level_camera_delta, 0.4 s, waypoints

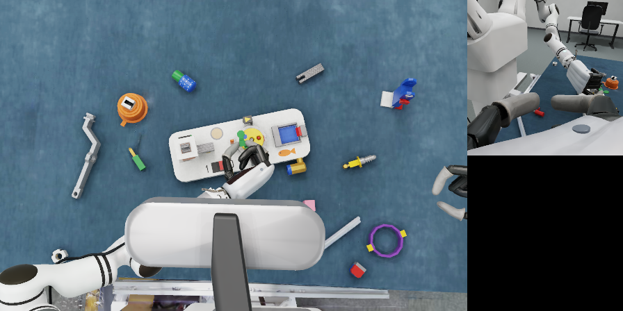R 347 831 54, -96 10 -25, -26 -6 96, 12, tips 0 97 118, -16 109 148, -14 79 81, -30 80 71, -46 83 61. L 18 1008 181, -15 57 81, 99 6 14, 11, tips -2 94 117, 21 109 144, 18 80 82, 34 81 71, 54 79 71. Camera 1120, 0 99 15, 100 0 0

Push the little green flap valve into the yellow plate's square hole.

R500500500500500500505t500500499i500499500l500500500 L506517505489494496489t500500500
